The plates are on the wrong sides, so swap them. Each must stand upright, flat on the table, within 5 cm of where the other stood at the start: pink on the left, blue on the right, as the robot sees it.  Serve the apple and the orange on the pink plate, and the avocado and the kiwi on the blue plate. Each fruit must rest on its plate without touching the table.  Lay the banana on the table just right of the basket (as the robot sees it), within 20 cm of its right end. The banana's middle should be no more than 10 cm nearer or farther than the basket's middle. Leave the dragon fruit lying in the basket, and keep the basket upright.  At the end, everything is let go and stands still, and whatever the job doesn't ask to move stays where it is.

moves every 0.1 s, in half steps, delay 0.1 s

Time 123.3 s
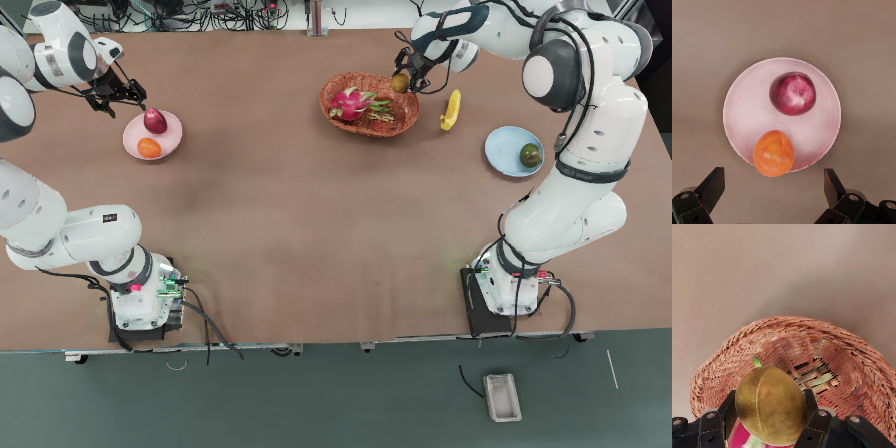C569 R547752474457590508554532422058e606627376 L338741431505600498595496531085e354612332

R495504503
R495504503
R518504499498502498490
R541504495
R585506486495504493490
R621504477493506491490
R652502464492506487490
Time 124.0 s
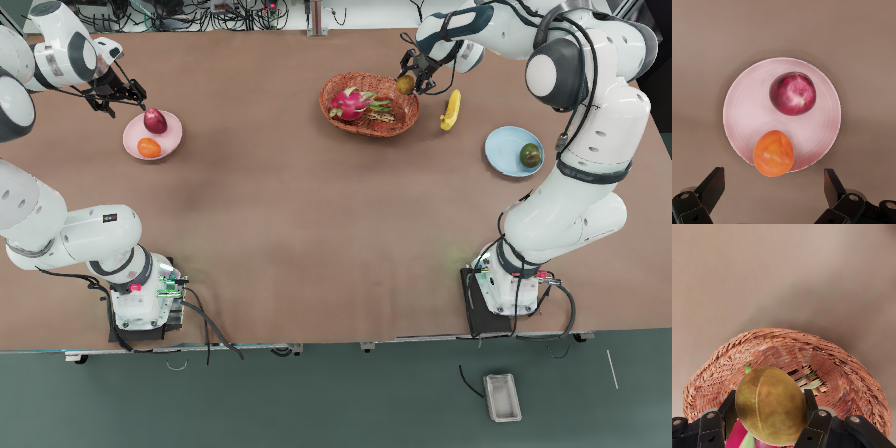C569 R556753472460591506553528420058e608626374 L338741431505600498595496531085e354612332

R663500456490506486490
R665500444490506484490
R662500437490506486490
R656500428490506486490
R653500422490506486490
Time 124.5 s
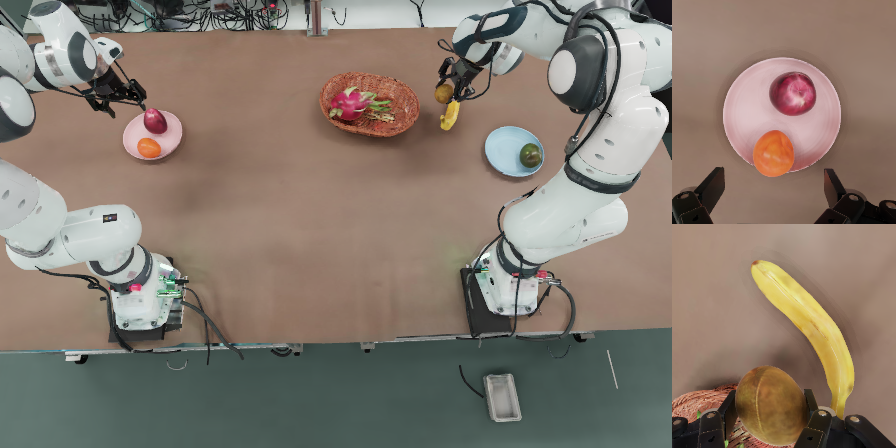C569 R590754462470595501549516415058e615620367 L338741431505600498595496531085e354612332

R648500415490504486490
R644498410490504486490
R639498403490506486490
R636496401492506487490
R629498395492506489490
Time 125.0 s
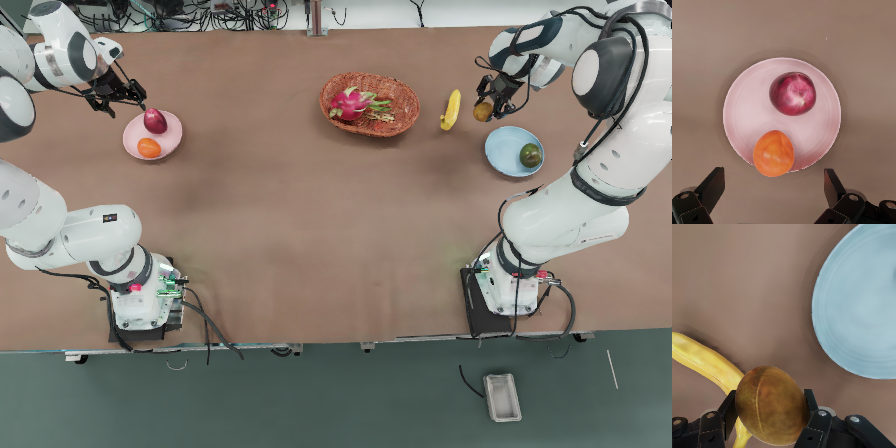C569 R620756444480598493546503411058e621615357 L338741431505600498595496531085e354612332

R623498390492508489490
R600522407494506489490
R579544426495506491490
R547572461499502494490
R528594490
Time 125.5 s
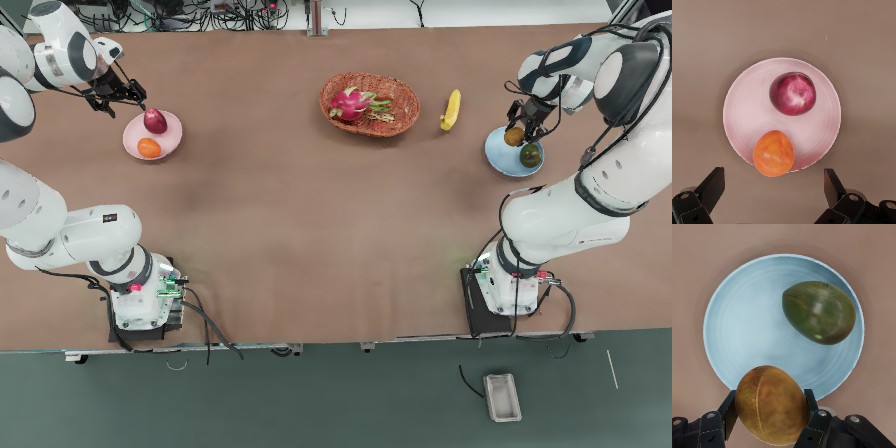C569 R639761423485598487541494409058e625613351 L338741431505600498595496531085e354612332

R516594511505496497490
R510590524
R505578529
R503568533
R502546537506496501490
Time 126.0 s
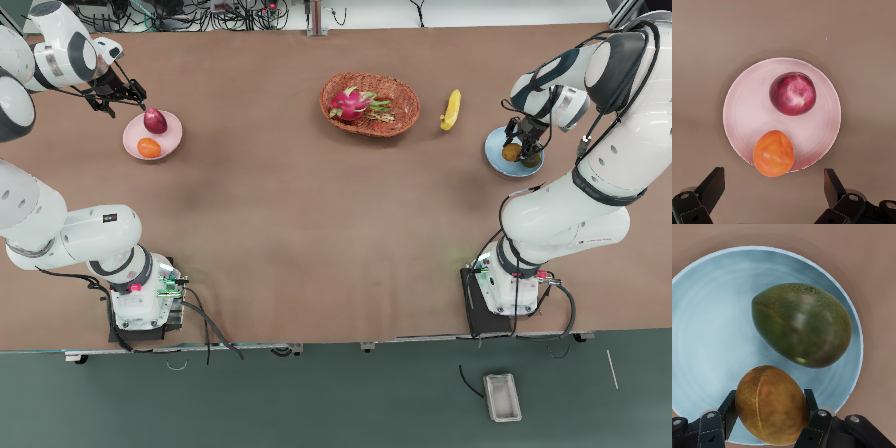C569 R640774420486598486541492409058e626616359 L338741431505600498595496531085e354612332

R504530539506498501490
R506518539506498501490
R506512539506498499490
R506510537506498501490
R504512535506498501490
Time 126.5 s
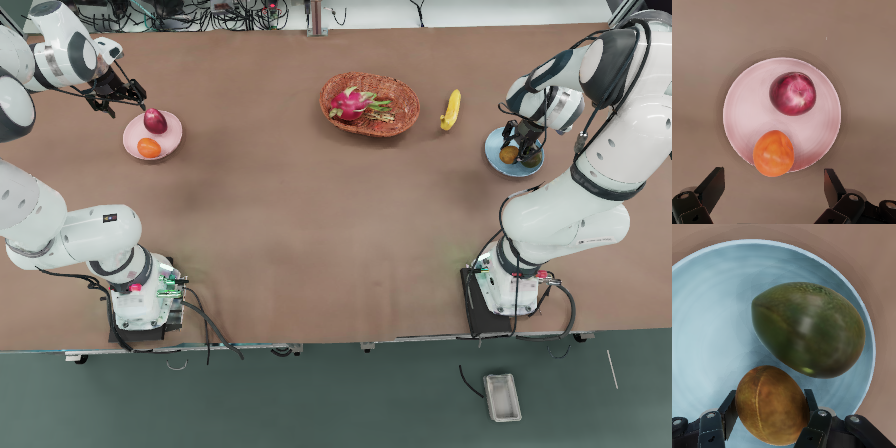C569 R640776421487598485541492409058e626618363 L338741431505600498595496531085e354612332

R505512533506498501519
R505512531506498501519
R505512531506498501519
R505512531506498501514
R506492535506498501500
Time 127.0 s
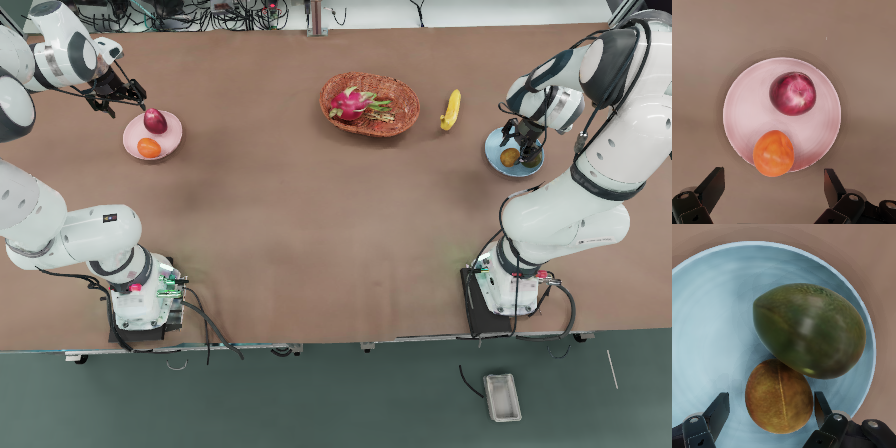C569 R640776421487598485541492409076e626618363 L338741431505600498595496531085e354612332

R510472538506498501500
R512444536
R512416528
R513384520505498497500
R514362516509500493500
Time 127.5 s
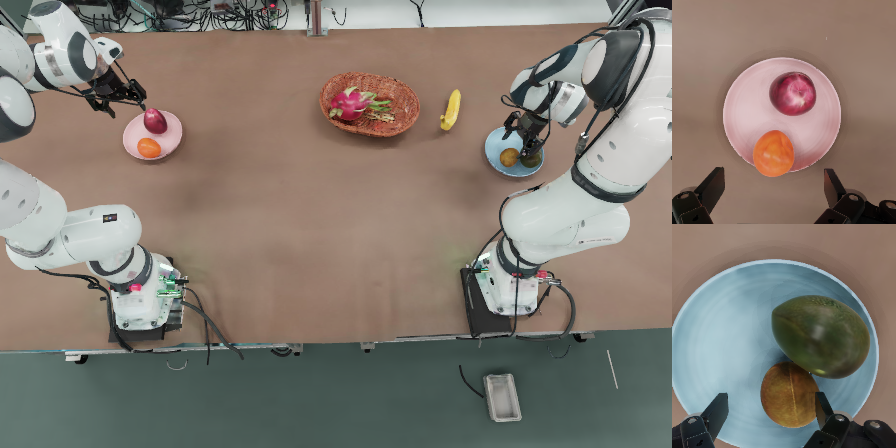C569 R642769425487598487542494410076e626616357 L338741431505600498595496531085e354612332

R508354511511500492500
R503354505511500492500
R500382498510500491500
R501408494509500493500
R501446494507500495500
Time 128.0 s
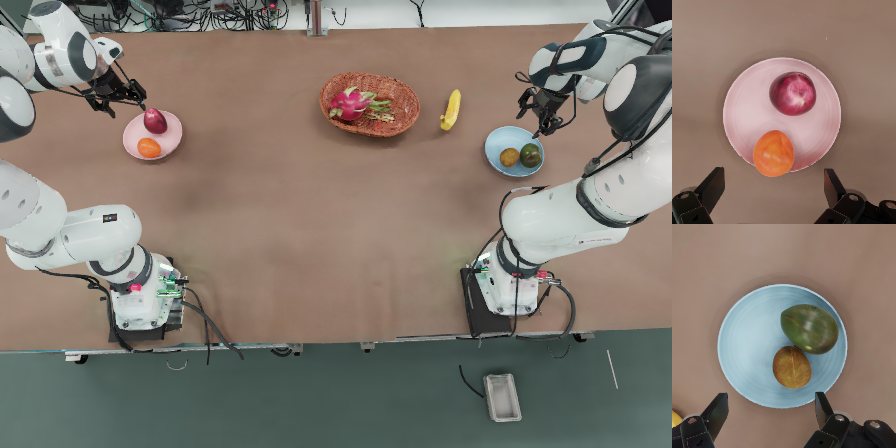C569 R643745428491599492542497409076e626610339 L338741431505600498595496531085e354612332

R501474494
R503492496
hold
R504498503
R505496505
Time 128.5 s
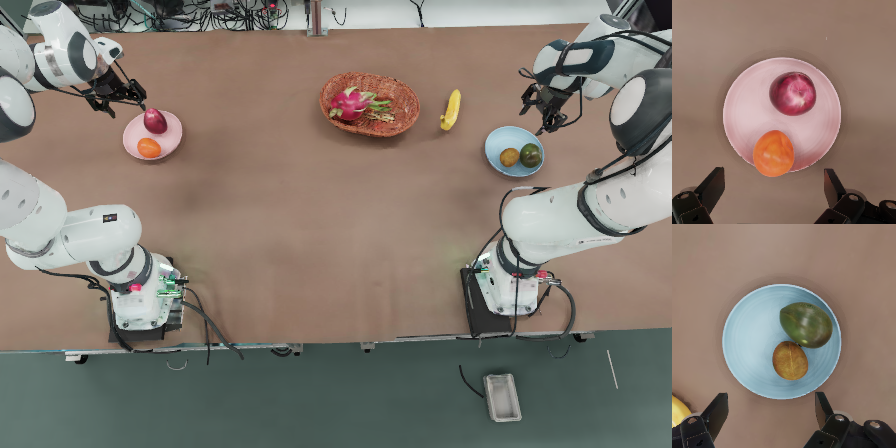C569 R643742426491599494542498409076e625610333 L338741431505600498595496531085e354612332

R505496505
R505496505
R505496505
R505496505
R505496505
R503496505
R503496507
R501494506
